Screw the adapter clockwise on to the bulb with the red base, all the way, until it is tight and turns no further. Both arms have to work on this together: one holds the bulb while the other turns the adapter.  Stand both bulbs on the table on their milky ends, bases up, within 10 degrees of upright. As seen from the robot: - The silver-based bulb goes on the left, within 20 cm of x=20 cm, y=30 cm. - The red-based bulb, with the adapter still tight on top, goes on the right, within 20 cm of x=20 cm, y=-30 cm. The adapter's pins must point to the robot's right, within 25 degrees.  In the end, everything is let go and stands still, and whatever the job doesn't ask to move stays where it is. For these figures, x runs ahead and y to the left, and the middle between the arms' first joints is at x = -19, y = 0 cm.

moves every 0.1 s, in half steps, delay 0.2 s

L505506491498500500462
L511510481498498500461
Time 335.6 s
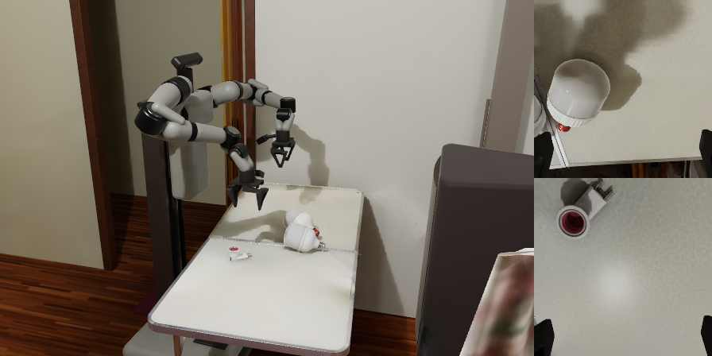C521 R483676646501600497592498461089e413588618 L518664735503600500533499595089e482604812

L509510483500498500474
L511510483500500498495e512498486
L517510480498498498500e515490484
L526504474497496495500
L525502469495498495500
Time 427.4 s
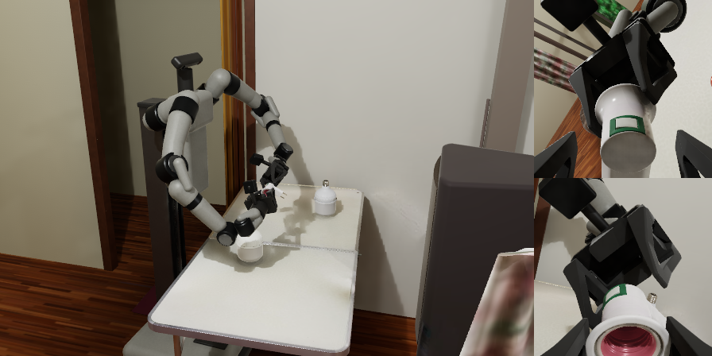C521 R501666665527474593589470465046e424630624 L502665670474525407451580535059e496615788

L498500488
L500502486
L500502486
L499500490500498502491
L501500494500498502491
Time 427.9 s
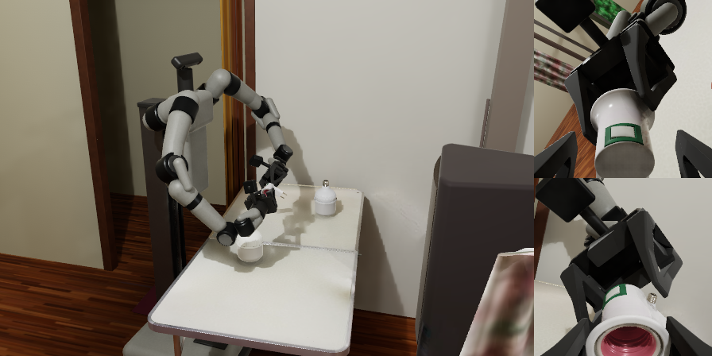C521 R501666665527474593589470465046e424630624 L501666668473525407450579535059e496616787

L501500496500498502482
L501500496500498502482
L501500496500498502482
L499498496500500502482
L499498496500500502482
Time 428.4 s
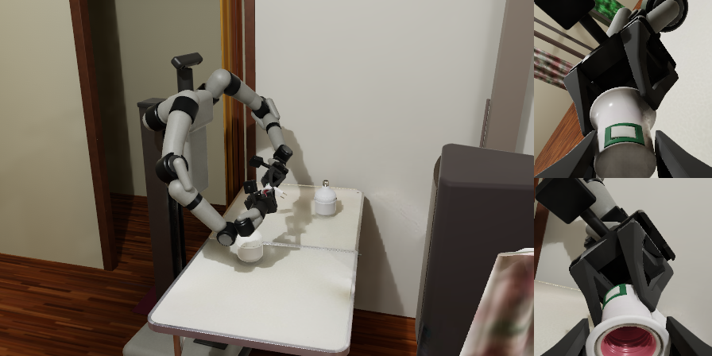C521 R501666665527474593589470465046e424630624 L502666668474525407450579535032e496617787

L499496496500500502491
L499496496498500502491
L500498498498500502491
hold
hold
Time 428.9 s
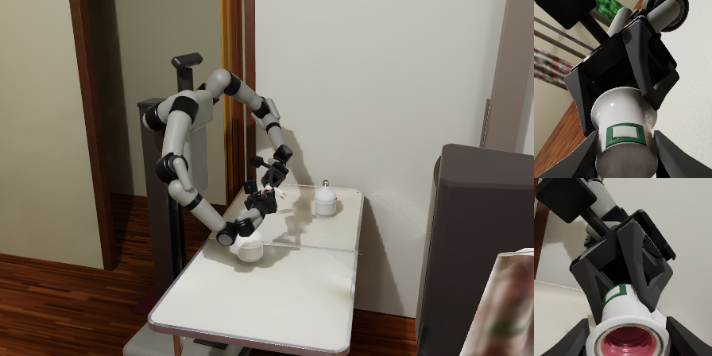C521 R501666665528474593589470465046e424630624 L502666668474525407450579535032e496617786

hold
R500500502500500500517
R500498502500500500517
R502498500500500500516
L501500504
R498504498 L503502505
L503502505
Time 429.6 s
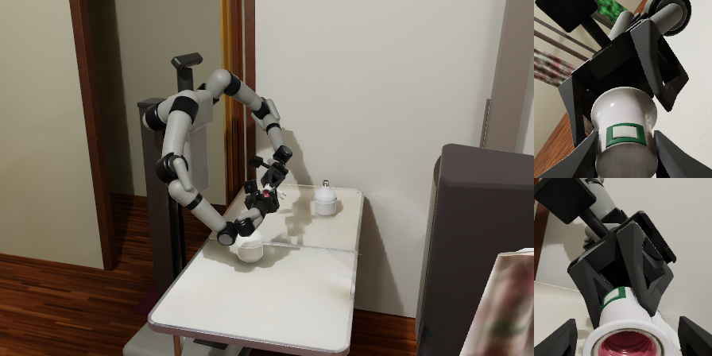C521 R501665665527474593589470465061e424630624 L501666667474524407448578535032e496617786

hold
R498504488500502502529 L503500508505500497490
R495506479500502502529 L504498513509500495490
R490510474499502504517 L506500515513500494490
R484518471497504506500 L501502510515502494490
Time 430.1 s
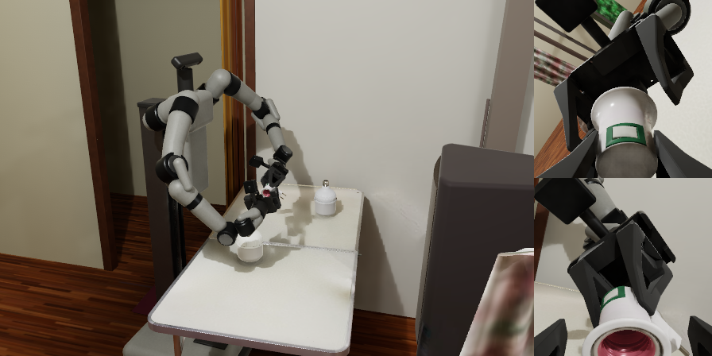C521 R501665665527473592589470465088e424630623 L502666668474526407450579536032e496616786

R482522471497506508500 L497502508515502496490
R484520473497506508500 L499502508515500496490
R483520475497506508500e474506496 L499502506515500496490
R483522479497506508500e472508496 L497504504515502494490
R478526483499506510500 L496504501515502494490
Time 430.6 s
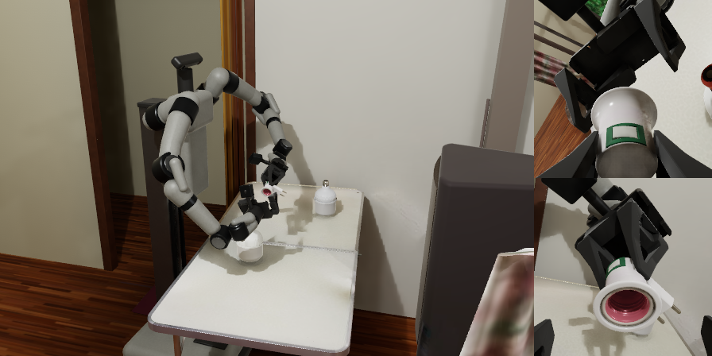C521 R498669658533476591588473461089e421630623 L501665670474537411454576545032e497611788

R480526485499506510500 L494504499515500496490
R484522484499508508500 L496504501513500496490
R484520484499508508500 L496504501513502496490
R479524491499506510500 L496504499513502496490
R479526491497508510500 L494504497513500496490
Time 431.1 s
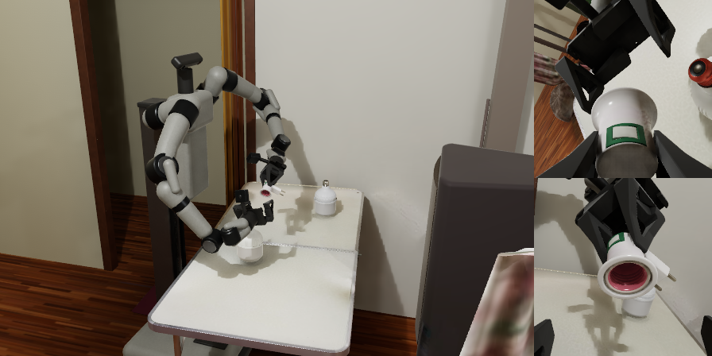C521 R494673655539479590588478457089e416630622 L500666669474547415458574553032e497607787

R479526491497508510500 L491504495513500496490
R477528491497508510500 L489504494515502496490
R477530491497508510500 L489502492513502496490
R477530493497508510500e478502499 L487500490512502498490
R483522493499506508500e480502499 L489502494510502499490
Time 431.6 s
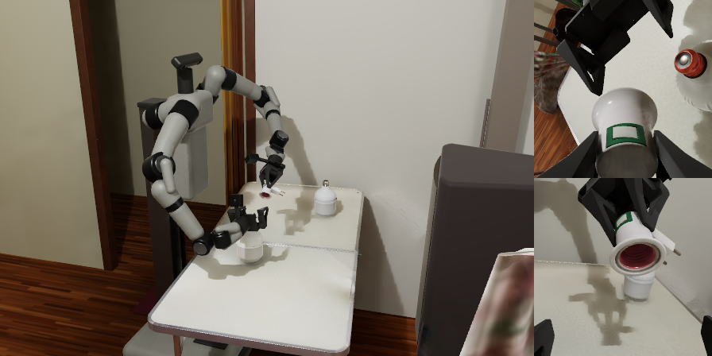C521 R490679653546484587586484452089e414629621 L500667669476556421461569561032e498604786

R483520493499508508500 L489500492510502498490
R484522496499508510500 L489504494513502496490
R480528497498508512500 L485502492513504496490
R480528497499508510500 L487500492513504496490
R479528495497508510500 L487502492513502496490
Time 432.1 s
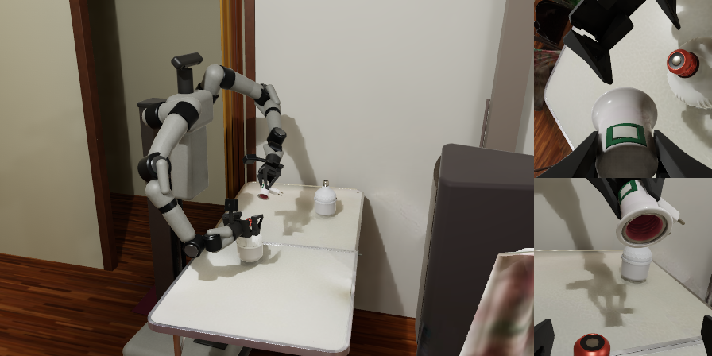C521 R486685652552489584584489447089e411629621 L498668667477564426464565567032e499602784

R479530495497508510500 L487502492513502496490e506500489
R485520494497506508500 L489502494508502499490
R490520501499506508500 L489502494510502498490
R493526505497506508500 L493502493515502494490
R493532507497508510500 L485500490517504494490
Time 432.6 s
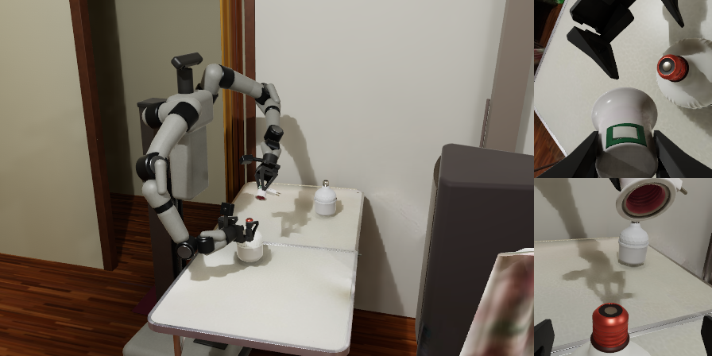C521 R483690651558494581581493442089e410628621 L496669667478571433467559573032e500601781

R495532505497508510500 L483500489517504494490
R497526510499506508500 L483504491515502496490
R502524510499506508500e493512503 L483502491515502494490
R506526515499506508500e493512505 L483504491519504495490
R510524518499506506500 L479502489521506493490
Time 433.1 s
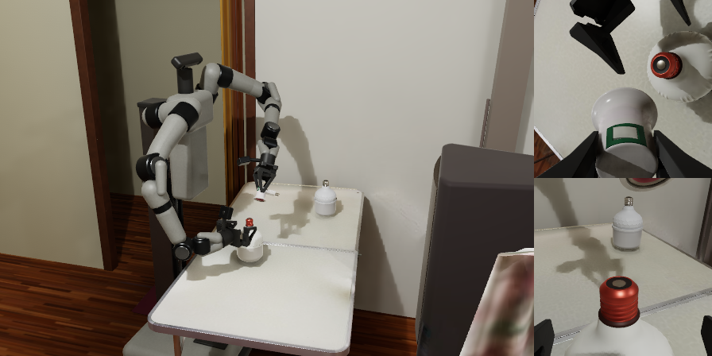C521 R482696653563500578578497437089e410629622 L494669664482580443471551581032e501599776

R508520513499504504500 L483502489519504495490
R514516516499502504500 L479504489524504491490
R514518516 L479508489530504490490
R509512509 L479502489523504493490
R503506505 L482502487521502493490
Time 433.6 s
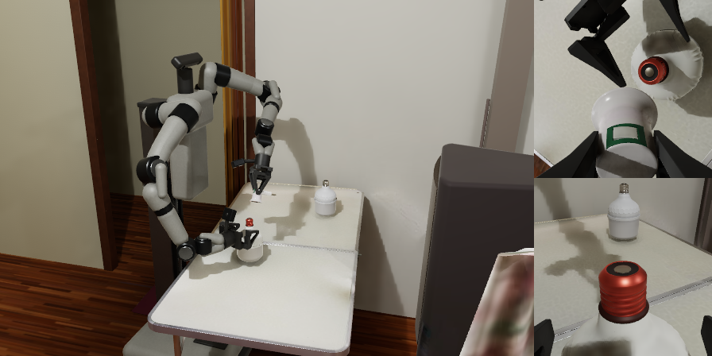C521 R484700657565502576576499435089e410632623 L490670662485590460478536590032e503596767

R500506498 L485508492525502492490
R500506498 L481506489524504491490
R500504498 L481506491521504493490
R500504498 L488514496521502493490
L490514499519502493490
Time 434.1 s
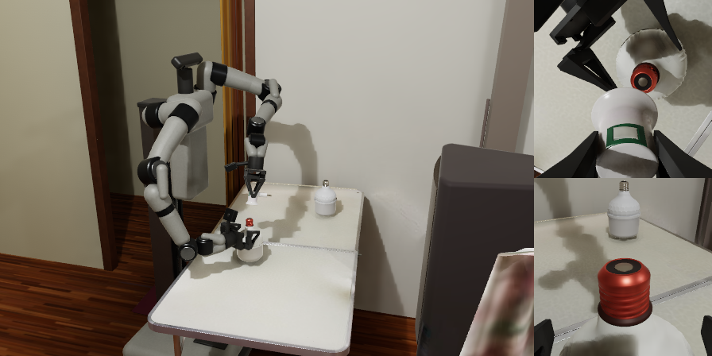C521 R485701658565502576576500435089e410632623 L486671659491597477483522596032e504593755

L488512496517502494490e497506465
L492508497513502496490e498508475
L498508498509500495490
L500510500509500495490
L500510500509500495490
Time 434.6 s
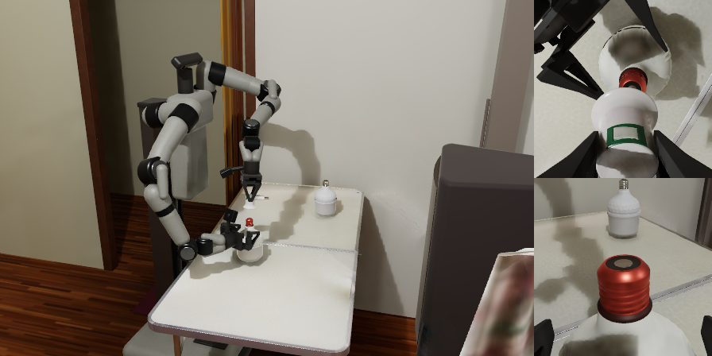C521 R485701658565503576576500435089e410632623 L485673658495599488485511598032e503593747

L498512502508500497490
L498512502508500497490
L500512502509500495490
L498512502509502495490
L500510502509502495490
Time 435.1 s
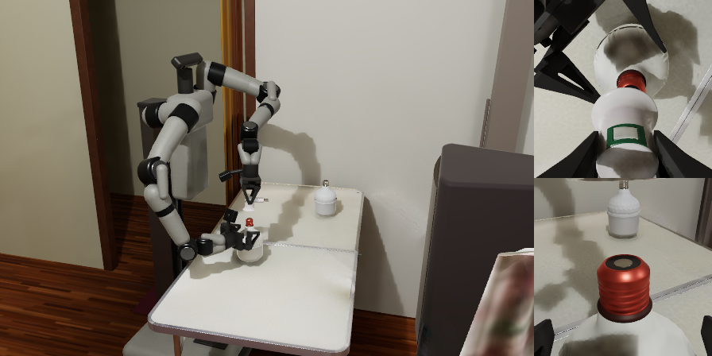C521 R485701658565503576576500435089e410632623 L484676658496600494486505599032e502593744

L502508502507500497490
L502510502507500497490
L502512502507500497490
L499510504507500497490
L500504502
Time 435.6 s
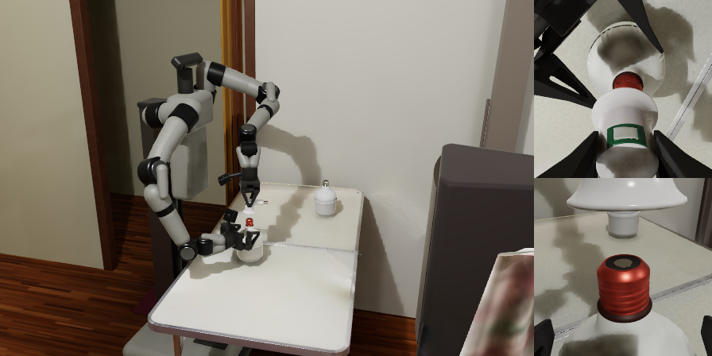C521 R485701658565503576576500435089e410632623 L484678657498600498487501599032e502594741

L502502502
L503502505
L503502505
L501502504
hold
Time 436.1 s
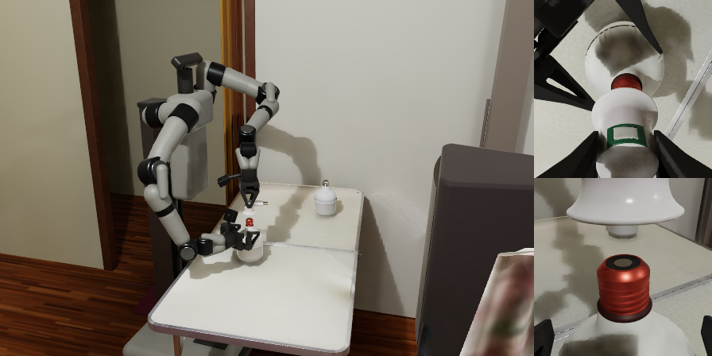C521 R485701658565503576576500435089e410632623 L484678657499600500487500599032e501594740

hold
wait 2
R498504500
R498508500
R498510498
R496512499
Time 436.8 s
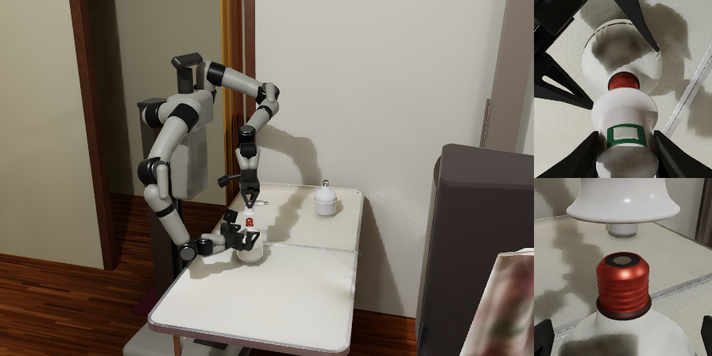C521 R485702657565503576576500435089e410633623 L484679658499600500487500599032e501594740

R495510503
R497508506
R497508504
R497508504
R495508503
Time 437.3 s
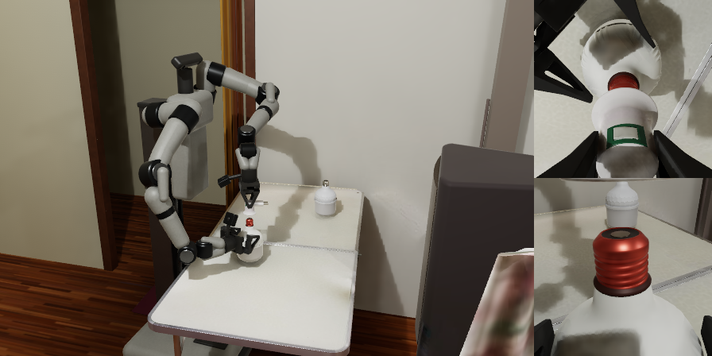C521 R485705657565504576576500435089e411635624 L484679658499600500487499599032e501594740

R496508501
R496506501502500500495
R496504501502500502495
R496504501500500502495
R496504501500500502505
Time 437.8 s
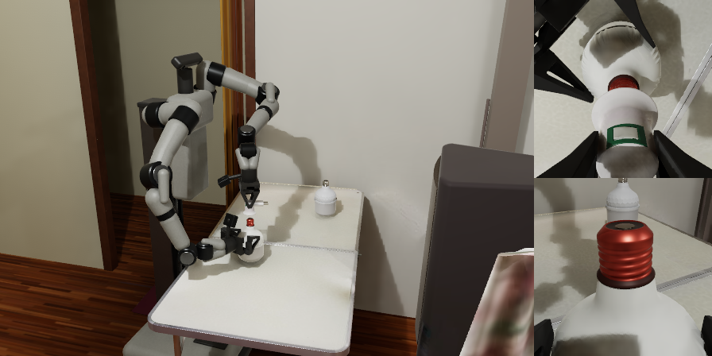C521 R485706657565503576576499435089e411637625 L484679658499600500487499599032e501594740

R498504500
R498504500
R496504501
R496504501
R498504502
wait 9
L502506500498498500490
L502512500498494500490
L504520501498492498490
L501522496496492499490
L501520496496492499490
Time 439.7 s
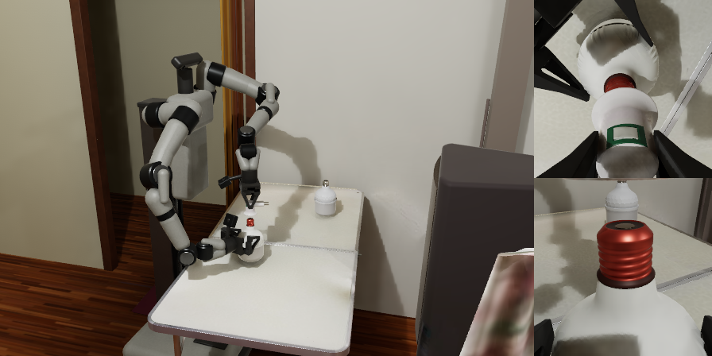C521 R485706657565502576576499435089e411637625 L485681659500600501484499599032e501595739

L503512496496494499490
L503512496
L503512494
L503514496
L501510494
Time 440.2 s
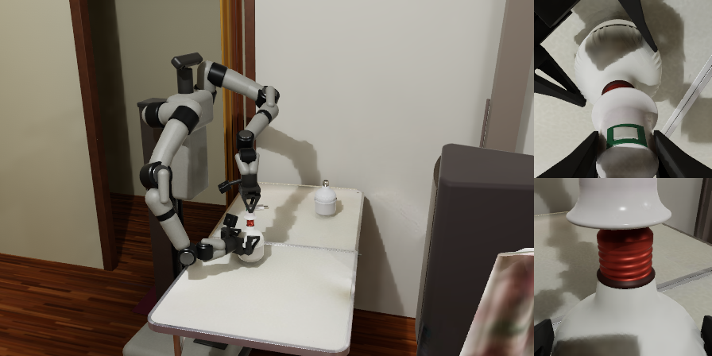C521 R485706657565502576576499435089e411637625 L485684659501600500480500598032e501597739

L501510494
L501512496
L500514498
L502514500
L502512502
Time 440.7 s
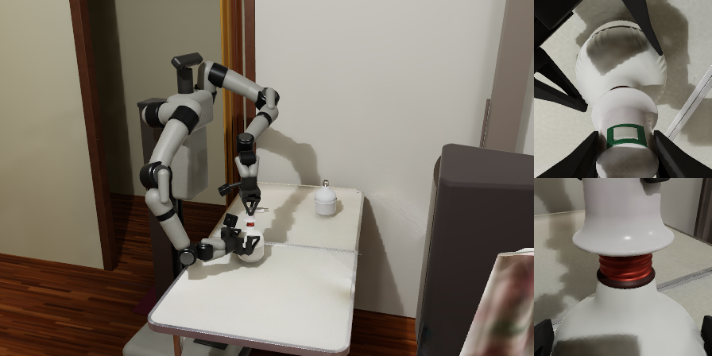C521 R485706657565502576576499435089e411637625 L485686658501600499480501598032e501599738

L502512502
L502514500
L502514500
L502514500
L502512500
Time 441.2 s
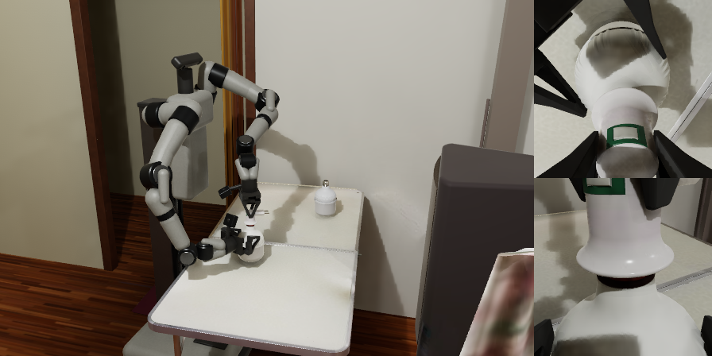C521 R485706657565502576576499435089e411637625 L485689658501600500480501598032e501600738

L502514500
L502514502
L502514502
L504514503
L503514505
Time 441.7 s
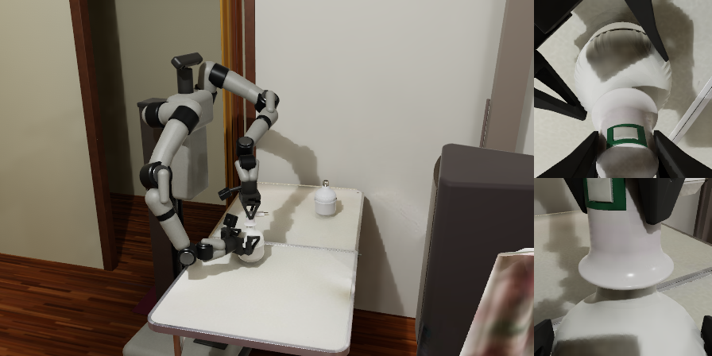C521 R485706657565502576576499435089e411637625 L485690658501600499480501598032e501600737

L503514505
L503514505
L503514505
L503514505
R496502499 L503514505
L503514505
L503514505
L503514505
L503514505
L503514505
L503514505
L503514505500514500490
L503514505500530500490
L505514507500540498490
R497502504 L503512507500544500490
R498502502 L503510507502544500490
R497502504 L503510507502544500490
R498502502 L503508507502546500490
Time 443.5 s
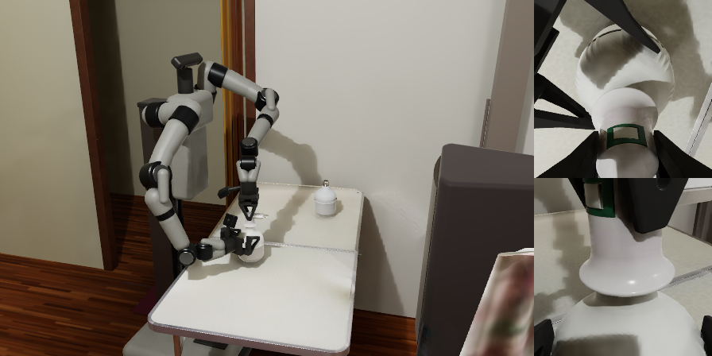C521 R485706657566503575575499434089e411637625 L484690657502600499515501599032e501598737

R498502502 L505508507502546500490
R498502502 L503508507500546500490
R498502502 L503508505500544500490e501508496
R498502502 L503508505502544500490e499510492
R498502502 L501508504502544502490
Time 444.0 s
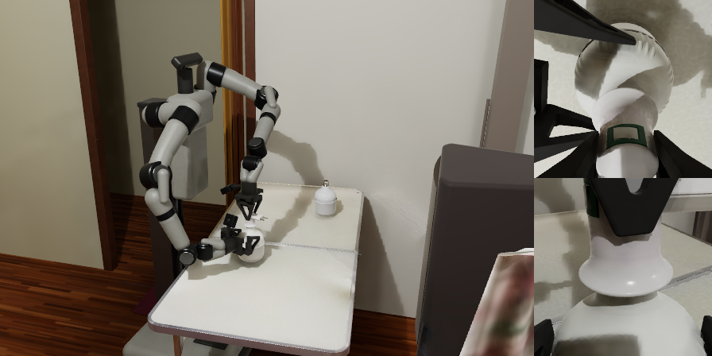C521 R485706657566503575575499434089e411637625 L485690658502600499554500584032e500596735

R496502501 L501508504502546502490
R496502501 L501508504502546500490
R498502502 L501508504502546500490
R498502502 L499508504500546500490
R496502501 L499508504500544500490
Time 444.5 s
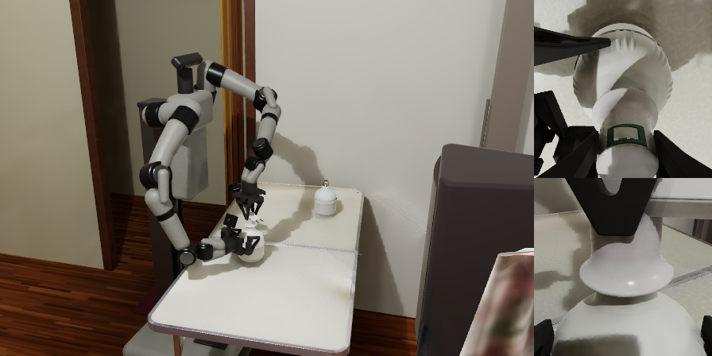C521 R485706657566502575575499434089e411637625 L485690658502600499583499556032e499597731

R496502501 L499508504502544500490
R498502502 L499508504504540503490e498522488
R498502502 L499508504502534502490e499526492
R495502503 L499508506502518502490
R493504503 L497508508502508500490
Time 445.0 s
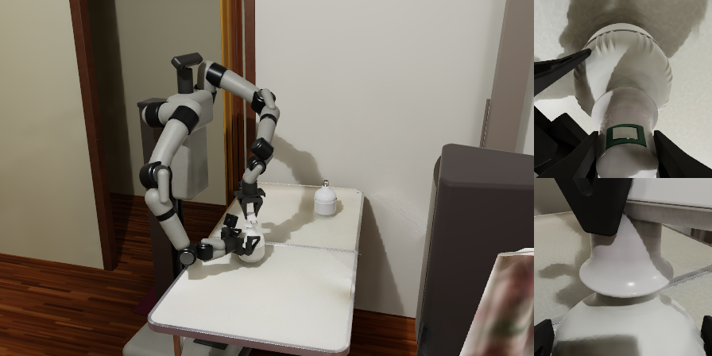C521 R486706657567502575575499433089e411637625 L485690657502600498597499522032e497598727

R493504503 L495508507
R493504503 L497508508
R493502503 L497508510
R493502503 L497508510
R493504505 L499508510
R495502505 L499508510
R493502503 L499508510
R493502503 L501508510
R495502505 L499508510
R495502505 L499508510
R495502505 L499508510
R495502505500496500514 L499508510
R495502505 L499508508
R493504503 L499508510
R493502503 L497508510
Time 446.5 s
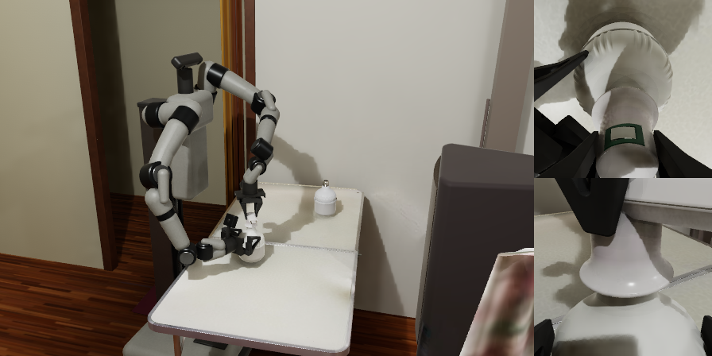C521 R485706656567502575575499433089e411637625 L485690657502600498598498520032e497599727

R495502505 L497508510
R495502505 L499508510
R494496501 L497508510
R492492499 L497508510
R487484494 L497508510504504503490
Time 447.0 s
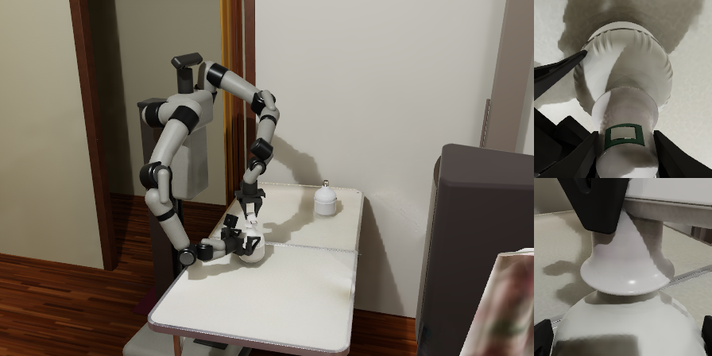C521 R485706656566503575575499434090e410636625 L485690657502600498598498519032e497599726

R482480487 L499506510502506502490
R485476482 L503506508502506502490
R494478485 L503506508
R496476483 L505506509502506502490
R495472479 L505504509502510502490
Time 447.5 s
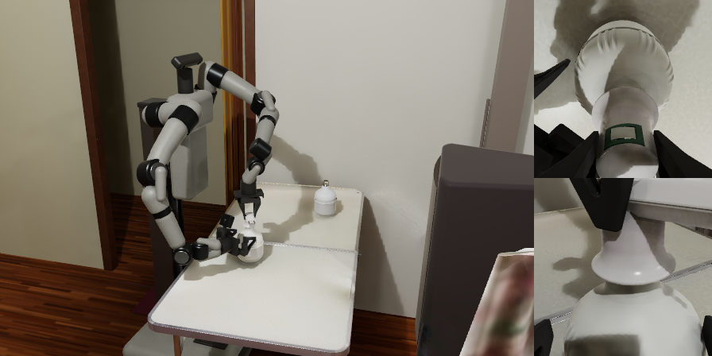C521 R480705654564505576576502435090e409634624 L484690657502600498599498515032e497600726

R492470475501502494500 L503504508501512504490
R492472473 L501502508501510504490
R494472475499502494500 L499502506499510504490
R495474477499502494500 L499502506500510502490
R497474479501502494500 L501502508502508502490
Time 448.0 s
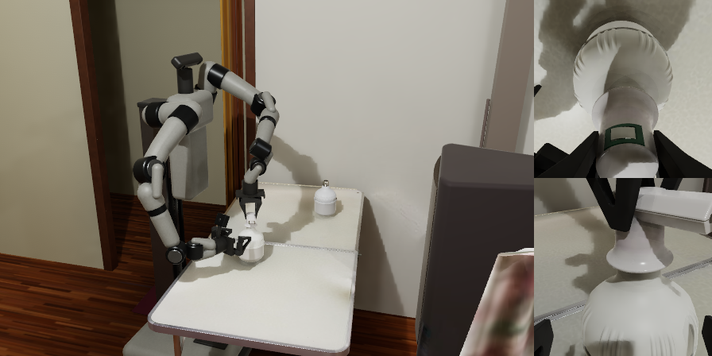C521 R476702650564505576577502436090e407631622 L485690657501600497600499506032e497601726

R499476482 L503502508502506502490
R501476482499502494500 L501502506501506504490
R503476480499502494500 L501502508501506504490
R505476481499502494500 L499500508502506502490
R505478482499504494500 L499500508
